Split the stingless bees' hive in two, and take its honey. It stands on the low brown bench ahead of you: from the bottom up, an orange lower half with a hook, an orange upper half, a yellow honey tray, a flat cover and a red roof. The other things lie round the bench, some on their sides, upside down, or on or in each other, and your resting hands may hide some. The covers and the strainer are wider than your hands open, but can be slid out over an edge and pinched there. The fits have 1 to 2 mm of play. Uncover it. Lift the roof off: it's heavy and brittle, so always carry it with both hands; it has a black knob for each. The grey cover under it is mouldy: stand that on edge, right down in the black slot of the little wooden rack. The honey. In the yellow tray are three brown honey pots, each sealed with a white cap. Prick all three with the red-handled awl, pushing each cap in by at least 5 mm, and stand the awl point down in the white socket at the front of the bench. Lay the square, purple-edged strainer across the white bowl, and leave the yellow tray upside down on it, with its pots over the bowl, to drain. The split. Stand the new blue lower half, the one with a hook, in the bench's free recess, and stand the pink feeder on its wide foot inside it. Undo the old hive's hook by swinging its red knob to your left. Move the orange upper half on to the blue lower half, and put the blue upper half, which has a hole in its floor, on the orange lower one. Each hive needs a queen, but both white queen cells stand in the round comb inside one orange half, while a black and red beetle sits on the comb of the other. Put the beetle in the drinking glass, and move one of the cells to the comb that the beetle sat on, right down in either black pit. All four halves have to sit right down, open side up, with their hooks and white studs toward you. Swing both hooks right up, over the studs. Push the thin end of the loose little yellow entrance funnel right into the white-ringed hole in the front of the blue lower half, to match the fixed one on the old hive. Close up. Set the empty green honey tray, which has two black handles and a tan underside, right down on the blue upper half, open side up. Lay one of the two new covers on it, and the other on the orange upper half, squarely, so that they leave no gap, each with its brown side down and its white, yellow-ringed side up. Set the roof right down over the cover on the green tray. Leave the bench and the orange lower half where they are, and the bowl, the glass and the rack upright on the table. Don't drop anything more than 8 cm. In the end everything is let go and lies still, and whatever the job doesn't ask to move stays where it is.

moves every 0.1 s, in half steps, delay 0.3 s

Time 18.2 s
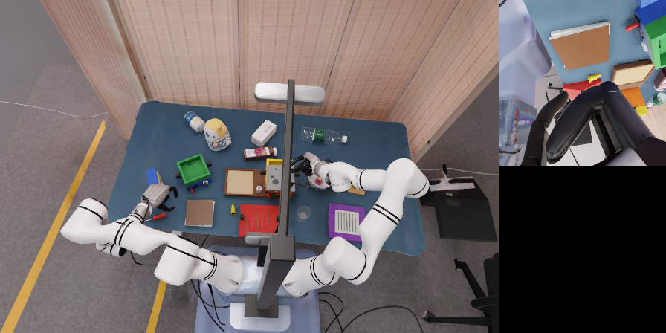C560 R545767399407535514530550581030e606672337 L429786372567574500515486598036e400689320

R523548441462542546500
R516558457460540544500
R509560480458540542500
R502560492456540542500
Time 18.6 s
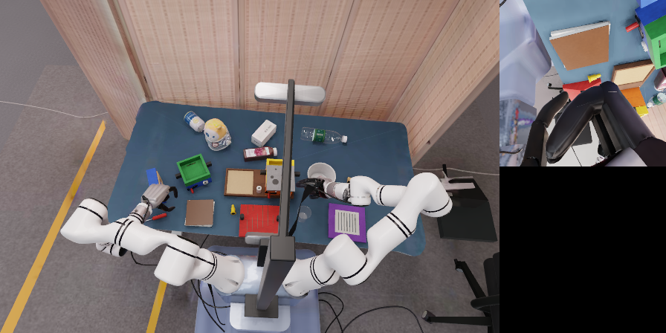C560 R552771383408510537530579553030e615674328 L429786372567574500515486598036e400689320

R494554502454540542500
R494552502454538540500
R482528511477516521500
R471506515496498504500
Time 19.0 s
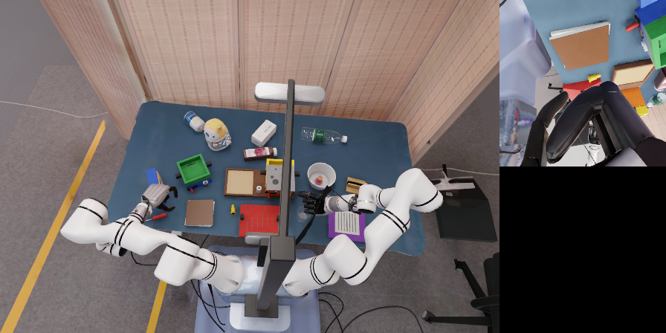C560 R554784380423499564513598517030e613680334 L429786372567574500515486598036e400689320

R483498515
R494500504
hold
hold
